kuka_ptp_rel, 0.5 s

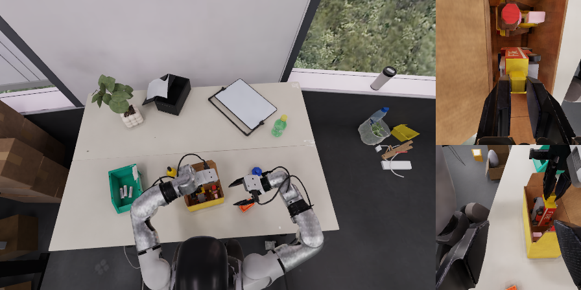R joints -74 -81 64 5 70 3 83, 245 -93 222, -20 88 -43, 98 20 -3, 61. L joints -104 39 -75 8 -40 78 -66, 286 38 141, -8 -14 -99, -96 -25 11, 14. Camera 69 -32 1002, 43 -1 -90, -2 -100 0

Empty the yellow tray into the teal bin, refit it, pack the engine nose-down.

R: GRIP(62.2)
L: PTP_REL {A1 2.79, A2 -3.37, A3 -1.56, A4 2.69, A5 -4.62, A6 -2.55, A7 7.75}
L: GRIP(0.0)
